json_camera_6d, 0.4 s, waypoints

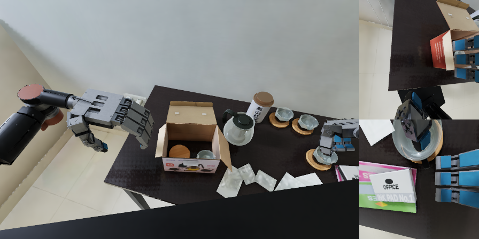R 621 133 711, 11 95 29, -78 27 -57, 24, tips -99 -67 135, -94 -103 131, -67 -117 126, -43 -135 124. L -203 75 565, 1 63 78, 94 -27 20, 97, tips -102 49 144, -130 164 143, -102 181 142, -70 190 140. Base. Head -8 52. Camera 682, 0 -61 -79
{"right": {"position": [0.621, 0.133, 0.711], "rotation": [0.618, 0.165, -0.769, -0.778, 0.268, -0.568], "gripper": 0.024, "thumb": [-0.099, -0.067, 0.135], "index": [-0.094, -0.103, 0.131], "middle": [-0.067, -0.117, 0.126], "ring": [-0.043, -0.135, 0.124]}, "left": {"position": [-0.203, 0.075, 0.565], "rotation": [-0.337, -0.732, 0.592, 0.942, -0.267, 0.205], "gripper": 0.097, "thumb": [-0.102, 0.049, 0.144], "index": [-0.130, 0.164, 0.143], "middle": [-0.102, 0.181, 0.142], "ring": [-0.070, 0.190, 0.140]}, "base": [0.000, 0.000, 0.000], "head": [-0.139, 0.906]}

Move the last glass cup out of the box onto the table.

{"right": {"position": [0.616, 0.103, 0.679], "rotation": [0.620, 0.176, -0.765, -0.777, 0.276, -0.566], "gripper": 0.027, "thumb": [-0.098, -0.067, 0.135], "index": [-0.093, -0.102, 0.130], "middle": [-0.067, -0.117, 0.126], "ring": [-0.042, -0.135, 0.123]}, "left": {"position": [-0.202, 0.075, 0.565], "rotation": [-0.331, -0.735, 0.592, 0.944, -0.261, 0.203], "gripper": 0.100, "thumb": [-0.102, 0.049, 0.144], "index": [-0.129, 0.163, 0.143], "middle": [-0.101, 0.180, 0.142], "ring": [-0.069, 0.189, 0.140]}, "base": [0.000, 0.000, 0.003], "head": [-0.137, 0.904]}
